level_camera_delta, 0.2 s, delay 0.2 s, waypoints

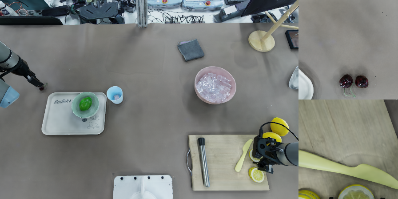R 492 790 12, 1 100 0, 33 0 94, 71. L -570 757 375, 0 100 0, -70 0 71, 76. Camera 823, 0 94 34, 100 0 0

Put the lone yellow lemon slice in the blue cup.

R498506500500500500499 L500500501499500500501
